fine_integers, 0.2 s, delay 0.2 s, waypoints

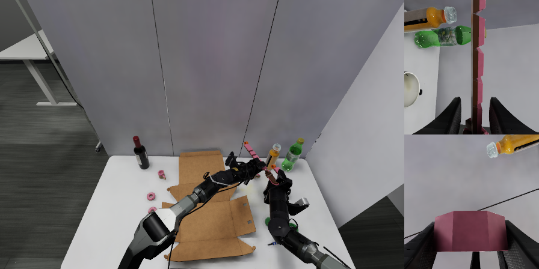R 375 -248 297, 96 -23 -15, -6 35 -94, 55. L 436 -199 285, 50 -83 -25, 2 -28 96, 26. Camera -46 32 945, 71 2 -71, 3 -100 1
37528,-24847,29719,-8904,16134,-10681,5513,43564,-19934,28518,18116,3825,4715,2595

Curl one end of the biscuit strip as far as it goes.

37730,-24779,30058,-8996,15954,-10707,4949,43741,-19861,29308,17966,3879,4974,2690
